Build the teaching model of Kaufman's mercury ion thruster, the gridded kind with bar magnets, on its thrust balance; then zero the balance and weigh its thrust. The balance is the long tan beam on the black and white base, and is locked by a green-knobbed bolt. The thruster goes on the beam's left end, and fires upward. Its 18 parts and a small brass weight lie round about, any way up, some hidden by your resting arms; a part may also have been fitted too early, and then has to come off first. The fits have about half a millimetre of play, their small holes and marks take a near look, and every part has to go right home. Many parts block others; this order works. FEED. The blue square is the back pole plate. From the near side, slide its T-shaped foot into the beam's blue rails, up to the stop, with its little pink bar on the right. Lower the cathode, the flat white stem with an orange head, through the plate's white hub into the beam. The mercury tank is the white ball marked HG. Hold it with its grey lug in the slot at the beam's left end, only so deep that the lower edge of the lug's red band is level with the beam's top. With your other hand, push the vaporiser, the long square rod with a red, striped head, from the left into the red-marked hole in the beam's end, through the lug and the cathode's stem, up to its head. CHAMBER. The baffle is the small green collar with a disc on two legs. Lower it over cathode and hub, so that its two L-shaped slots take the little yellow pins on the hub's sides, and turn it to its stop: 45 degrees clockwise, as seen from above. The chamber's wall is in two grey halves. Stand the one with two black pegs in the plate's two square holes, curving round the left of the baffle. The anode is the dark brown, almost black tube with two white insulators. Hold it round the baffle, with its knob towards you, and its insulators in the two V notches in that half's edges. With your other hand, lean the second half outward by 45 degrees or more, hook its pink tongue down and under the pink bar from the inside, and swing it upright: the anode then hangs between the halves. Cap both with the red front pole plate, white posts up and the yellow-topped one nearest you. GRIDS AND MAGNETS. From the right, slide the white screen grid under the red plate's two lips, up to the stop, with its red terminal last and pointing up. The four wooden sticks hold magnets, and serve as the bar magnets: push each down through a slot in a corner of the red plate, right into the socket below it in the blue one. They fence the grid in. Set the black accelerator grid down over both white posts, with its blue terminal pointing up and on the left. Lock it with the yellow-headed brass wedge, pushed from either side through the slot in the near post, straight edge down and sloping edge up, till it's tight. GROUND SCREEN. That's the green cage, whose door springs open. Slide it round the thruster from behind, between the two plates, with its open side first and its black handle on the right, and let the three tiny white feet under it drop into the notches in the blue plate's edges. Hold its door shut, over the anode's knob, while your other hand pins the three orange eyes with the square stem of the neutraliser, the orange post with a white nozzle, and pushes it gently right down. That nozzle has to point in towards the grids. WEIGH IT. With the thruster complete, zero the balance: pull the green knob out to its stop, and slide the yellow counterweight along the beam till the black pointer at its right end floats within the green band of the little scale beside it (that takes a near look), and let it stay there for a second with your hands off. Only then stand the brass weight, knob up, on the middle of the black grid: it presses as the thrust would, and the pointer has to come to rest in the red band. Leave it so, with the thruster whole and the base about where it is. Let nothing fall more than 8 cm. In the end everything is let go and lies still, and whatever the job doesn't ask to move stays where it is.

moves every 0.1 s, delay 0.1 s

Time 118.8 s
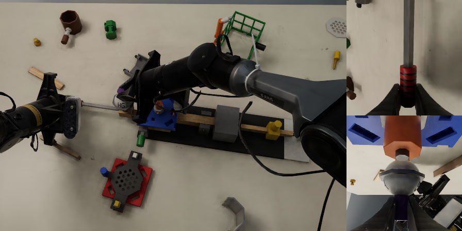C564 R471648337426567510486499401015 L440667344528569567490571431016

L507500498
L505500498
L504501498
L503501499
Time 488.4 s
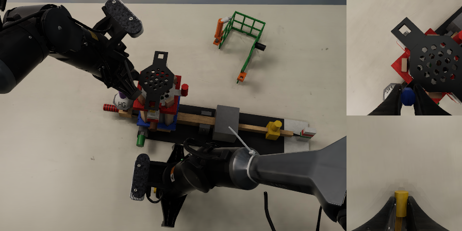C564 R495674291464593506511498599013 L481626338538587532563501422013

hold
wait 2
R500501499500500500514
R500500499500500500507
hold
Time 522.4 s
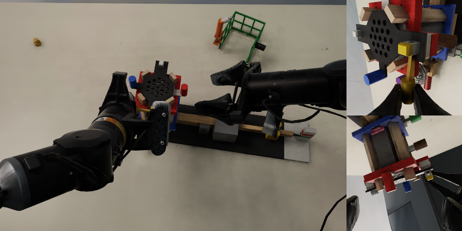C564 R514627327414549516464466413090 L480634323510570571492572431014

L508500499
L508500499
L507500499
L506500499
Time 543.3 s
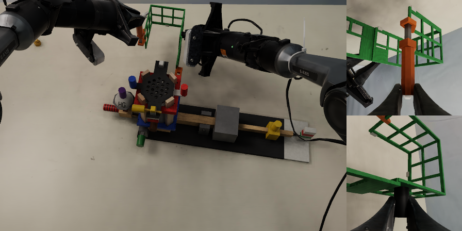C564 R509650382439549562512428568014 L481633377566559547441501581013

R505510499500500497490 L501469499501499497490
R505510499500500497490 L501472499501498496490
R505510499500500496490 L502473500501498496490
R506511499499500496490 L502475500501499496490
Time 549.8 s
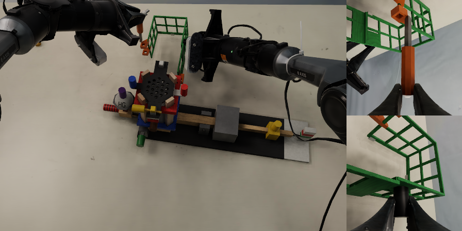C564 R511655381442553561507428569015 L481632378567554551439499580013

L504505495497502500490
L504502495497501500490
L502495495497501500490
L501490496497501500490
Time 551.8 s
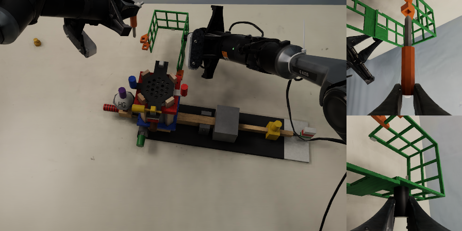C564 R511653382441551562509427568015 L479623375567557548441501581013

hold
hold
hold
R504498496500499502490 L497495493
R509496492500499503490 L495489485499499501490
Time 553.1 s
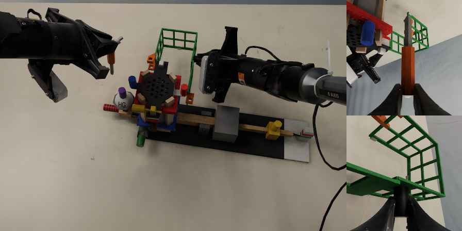C564 R515650363437550560511430571014 L470617342560565546437502578013

R488492481 L482540448497497506490
R493494488 L483545453497498506490
R496495494 L487540465499499505490
R499496498 L490531475499499504490
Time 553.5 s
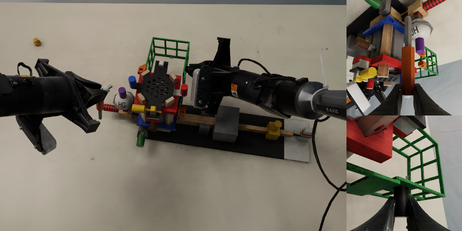C564 R511649356436549560512430570014 L466629324556570544436503576013

R500496499 L494518488500499503490
R500495500 L496509496
R500496499 L497505499
R499495499 L497505500
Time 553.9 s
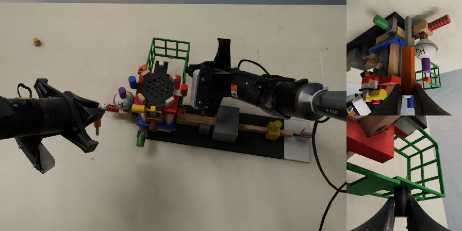C564 R511649356437549560512429570014 L464634319554572544435502576013

R499496499 L498505499
R499498500 L498505499
L498504499
L499502500
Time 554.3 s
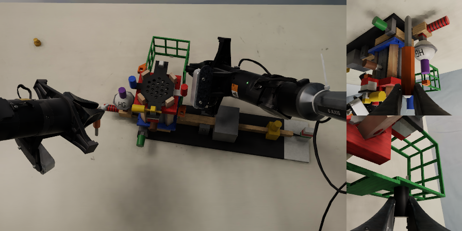C564 R511648356437548560512429569014 L464634319553572545435502576013

hold
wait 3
R497499498500499501490
R495499497500498502490
R495499495
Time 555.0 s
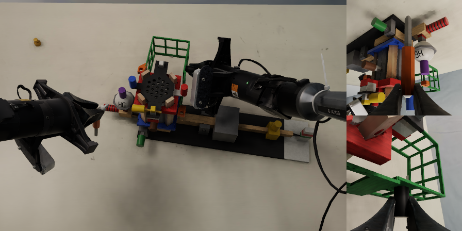C564 R511648356436548560512429569014 L464635319553572545434501576013

R495499493
R496500491
R496499491
R498498495
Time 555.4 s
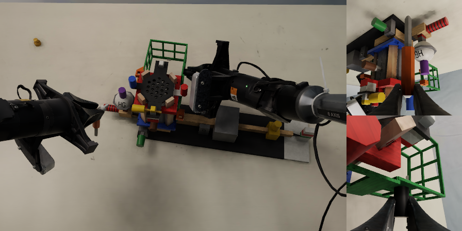C564 R510648353435548559511429570014 L464635319553572545434501576013

R499498498
R499498500
hold
R500498501
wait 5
R499500498
R499500497
R499500494501500500490
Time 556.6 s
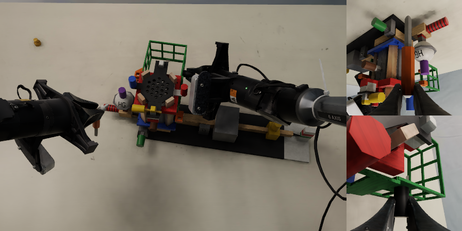C564 R509648352435547559512429569014 L464635319553572545434501576013

R498500491
R498501489
R498501489
R499501491
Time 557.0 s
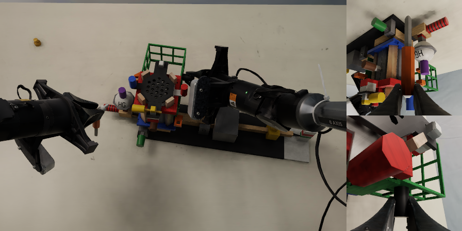C564 R509648350435547560511428569014 L464635319553572545434501576013

R499501493
R500500496
R500500498
R500501499
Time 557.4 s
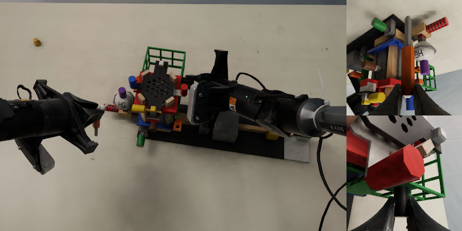C564 R509648348435547560512428569014 L464635319553572545434501576013

hold
R499501496
R499501494500499500490
R498500490
R498501486500499499490
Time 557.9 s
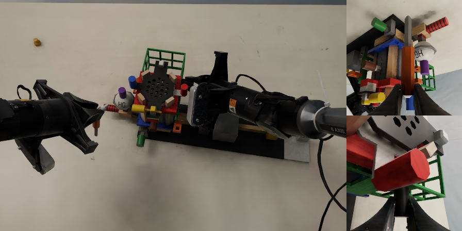C564 R508648346435547559511428569014 L464635319553572545434501576013

R497501483
R497501483
R497501483
R498501483
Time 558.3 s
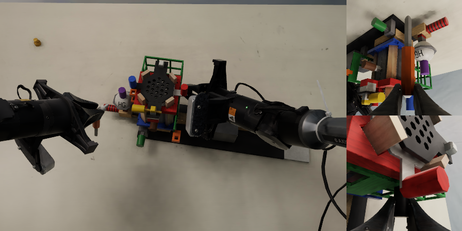C564 R508648341434547559510428569014 L464635319553572545434501576013

R498501483
R498501483
R497501483
R497501483
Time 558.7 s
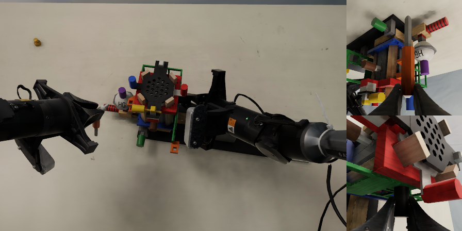C564 R507648335434547559510428569014 L464635319553572545434501576013

R498501487
R499501490
R500501495
R500501498
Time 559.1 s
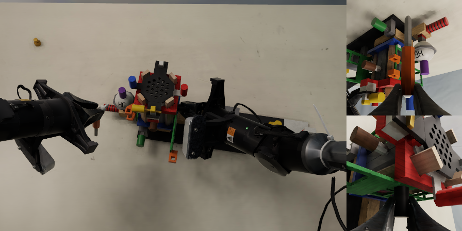C564 R506648331434547559510428569015 L464635319553572545434501576013

hold
hold
R499501498500500498490
R499501497500501497490
R500501496499501496490
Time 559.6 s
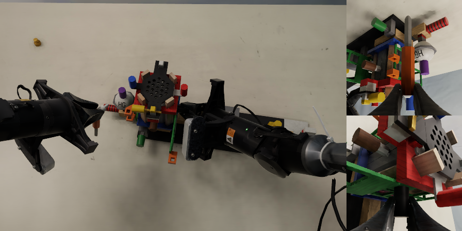C564 R506648330435547559510428568015 L464635319553572545434501576013

R501502496499501497490
R501502496
R500502496
R500502496
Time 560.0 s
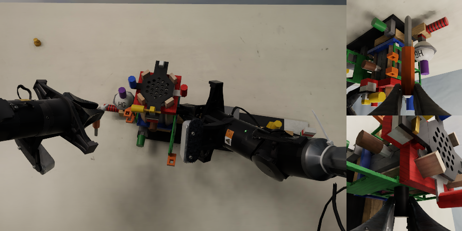C564 R506647329436548560509427568015 L464635319553572545434501576013

R501502496
R501502496
R501503496
R502503499
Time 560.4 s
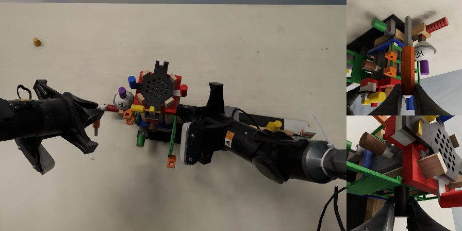C564 R506647328436548560509427568015 L464635319553572545434501576013

R502503501
R503503502
R503503502
R503503503
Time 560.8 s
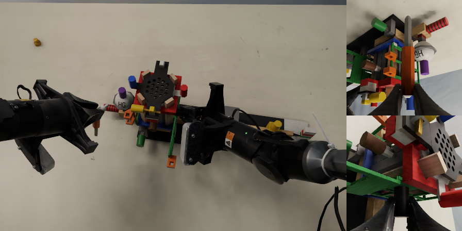C564 R506647328436548560509427568015 L464635319553572545434501576013

R503503503
R501503501
R500503499
R500504498
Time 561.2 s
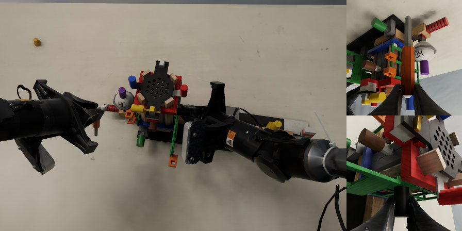C564 R507647328436548560509427568015 L464635319553572545434501576013

R500505498500499500490
R500505500
R500505501500500501490
R499506501
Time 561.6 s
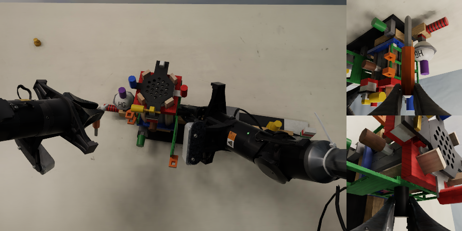C564 R507647328436548560510427568015 L464635319553572545434501576013

R499507500
R499507500
R500506500
R500506500
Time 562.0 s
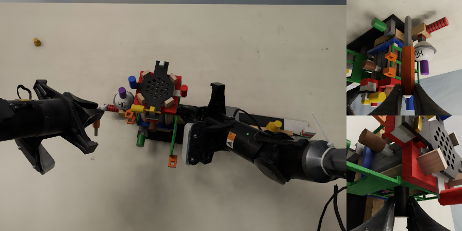C564 R506648328435547560510427567015 L464635319553572545434501576013

R500506500
R500506500
R500505500
R501504500
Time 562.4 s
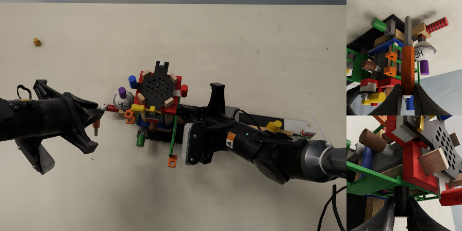C564 R506648329435546560511427568015 L464635319553572545434501576013

R501504499
R500503499
R500502499
R500502499
R500502499
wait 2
R500501499500500500515
R500501499500500500515
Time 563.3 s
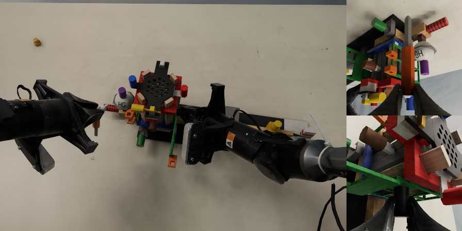C564 R506649329435547560511427568016 L464635319553572545434501576013

R500501499500500500511
hold
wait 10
R503496498 L505494501502501498490
R506494495 L511489502504502496490
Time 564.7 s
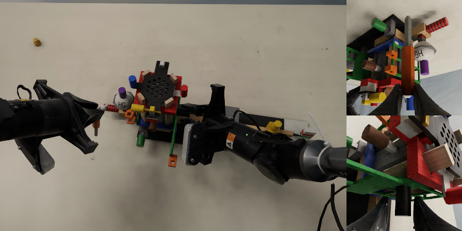C564 R507649328436547560510427568028 L464635319553572545434501576013

R510491489499501502472 L521476504507504492490
R512489485497502503472 L529464506509505488490
R510493485493507507487 L532457506511506487490
R509499486490512510487 L532456505511506486490
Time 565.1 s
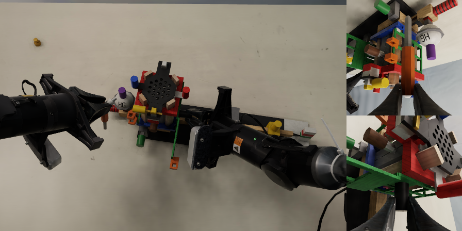C564 R509646326435546561513428568014 L469629321559565547437501578013

R509504485486517513487 L526469503508505489490
R510505484484521516490 L521482503506504492490
R510507484481523519490 L514492502504502496490
R510509485479525521490 L510498503502501498490
